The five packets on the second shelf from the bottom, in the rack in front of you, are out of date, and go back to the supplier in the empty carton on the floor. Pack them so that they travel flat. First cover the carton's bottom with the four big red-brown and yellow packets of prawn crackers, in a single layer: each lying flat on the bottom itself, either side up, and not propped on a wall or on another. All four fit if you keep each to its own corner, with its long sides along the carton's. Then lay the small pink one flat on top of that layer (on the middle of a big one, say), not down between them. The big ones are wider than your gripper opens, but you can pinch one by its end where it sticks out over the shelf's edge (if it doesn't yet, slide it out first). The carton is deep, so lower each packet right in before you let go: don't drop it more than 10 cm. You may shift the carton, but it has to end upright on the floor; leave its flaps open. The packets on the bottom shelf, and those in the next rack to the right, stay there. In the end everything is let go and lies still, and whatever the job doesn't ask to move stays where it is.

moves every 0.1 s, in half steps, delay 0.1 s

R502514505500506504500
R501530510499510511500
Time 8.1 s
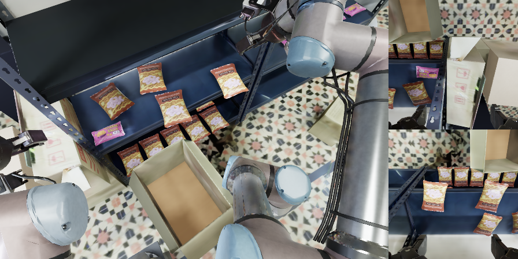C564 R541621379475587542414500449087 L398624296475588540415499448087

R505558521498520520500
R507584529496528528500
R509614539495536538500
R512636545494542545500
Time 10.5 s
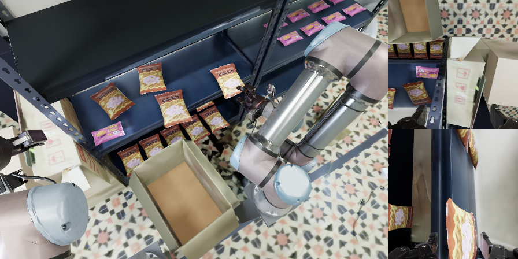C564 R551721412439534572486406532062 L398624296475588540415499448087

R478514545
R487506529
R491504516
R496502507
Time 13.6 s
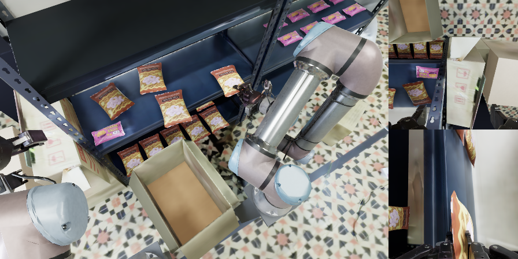C564 R549720417439533572487406532019 L398624296475588540415499448087

R502478492500500500481
R500488496500500500481
R501492498
R501494498
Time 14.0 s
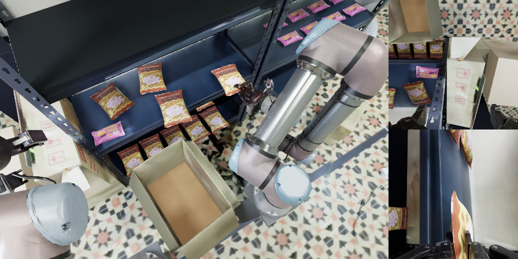C564 R549717416439533572487406532018 L398624296475588540415499448087

R501496498
hold
hold
hold
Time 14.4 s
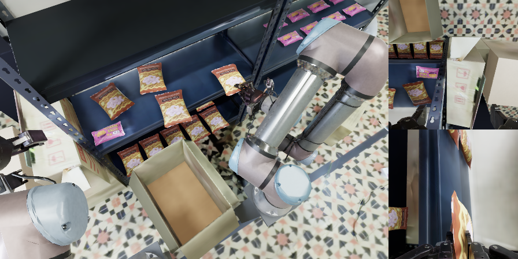C564 R550716415439533572487406532018 L398624296475588540415499448087

hold
R497492494501496498490
R496484486500492496490
R490468472499486490490
R485456460497480485490
R479446443498476478490
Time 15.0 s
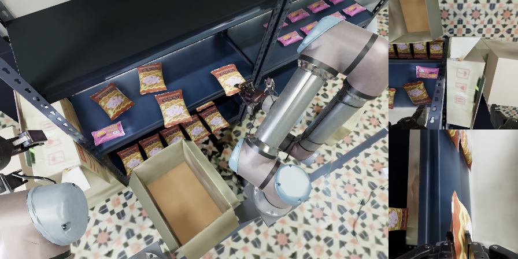C564 R549714414437534570484406532018 L398624296475588540415499448087

R474440429499472472490
R468438412502468467490
R463440400503464461490
R457450386503458456490
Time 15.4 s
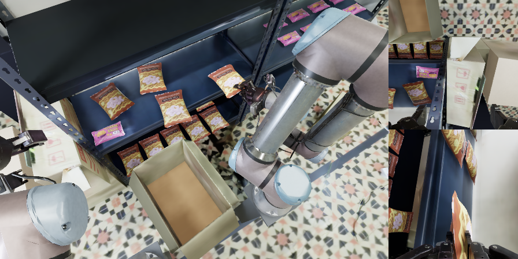C564 R547707407434541563471409530018 L398624296475588540415499448087

R453458372502454451490
R448478356498446444490
R447494342494438440490
R441520327490428433490
